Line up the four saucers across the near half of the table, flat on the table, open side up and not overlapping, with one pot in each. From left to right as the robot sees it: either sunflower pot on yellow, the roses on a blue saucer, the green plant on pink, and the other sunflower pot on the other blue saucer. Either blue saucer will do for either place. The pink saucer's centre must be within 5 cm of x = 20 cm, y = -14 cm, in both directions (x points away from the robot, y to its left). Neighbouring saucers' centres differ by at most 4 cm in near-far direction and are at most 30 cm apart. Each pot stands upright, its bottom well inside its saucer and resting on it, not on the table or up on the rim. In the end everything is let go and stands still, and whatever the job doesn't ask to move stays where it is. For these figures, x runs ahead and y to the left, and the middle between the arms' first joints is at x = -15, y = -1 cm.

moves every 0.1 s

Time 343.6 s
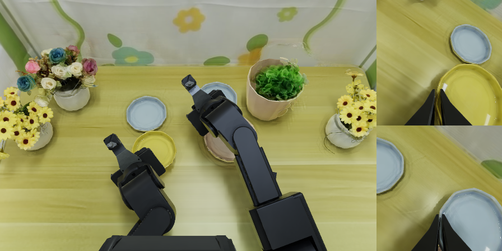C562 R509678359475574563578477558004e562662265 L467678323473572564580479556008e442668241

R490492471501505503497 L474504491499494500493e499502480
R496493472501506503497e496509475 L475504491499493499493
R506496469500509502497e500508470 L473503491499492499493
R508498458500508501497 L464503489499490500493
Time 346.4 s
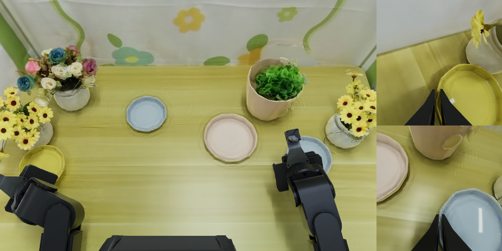C562 R563680327503570571596479516004e585661219 L406681309444570544540477589007e431667221

R504519492496501499497 L497517492497498499493
R503520492496501500497 L499517493497499498493e510501493
R503520492496501500497 L499517492497499498493
R502520492497501499497 L501518492497498498493
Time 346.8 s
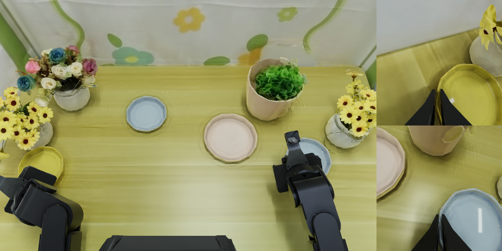C562 R564683327504570571596479516004e585661219 L404683309444570544541477588007e432667220

R502518492497501499497 L502516492497498498493
R501515491496501500497 L502513492497498498493
R500512491496500501497 L502511492498499498493
R499511492497500501497 L502511493498499498493
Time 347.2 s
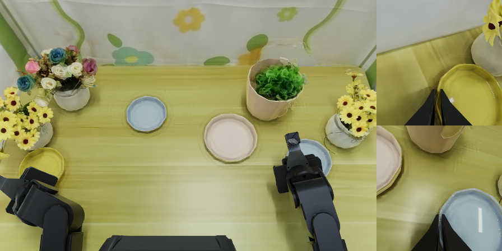C562 R564684327504570571596479515004e585661218 L404684309443570544541478589008e433667219

R500511492 L502511492497498498493
R500511492497500500497 L502510493497498498493
R500510494 L501508495
R499505497 L499504496
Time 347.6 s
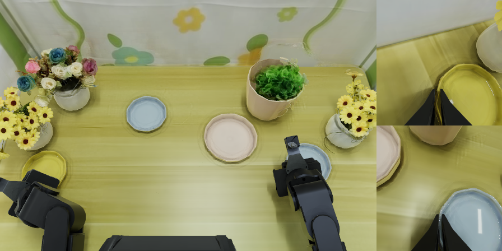C562 R565687325504572569597479516004e585661217 L405686307444572542539479589008e434667219

R499502499 L499502498
hold
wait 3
R500500500500500500527 L500500500500500500523
R500500500500500500527 L500500500500500500523
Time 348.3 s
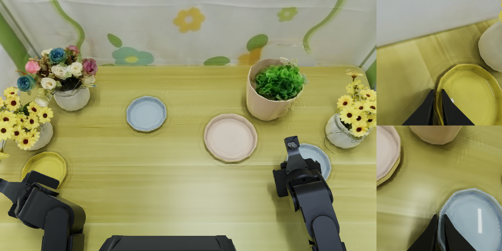C562 R565687325504572569597479516018e585661217 L405687307444572541539479589019e434667219

R500500500500500500521 L500500500500500500519
hold
hold
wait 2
R500497499 L500495500
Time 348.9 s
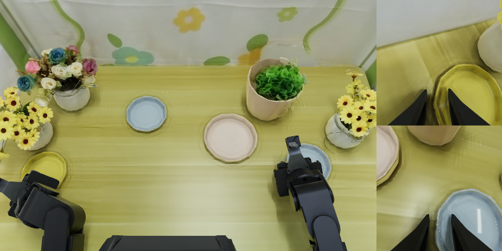C562 R565687325505572570597479515029e585661217 L405687307444572541539479590029e434667219

R500494499 L500490500
R496480500500499500500 L506476513502502503505
R492467502501498500500 L510463526504502506500
R478467509504492500500 L515468540508505510513
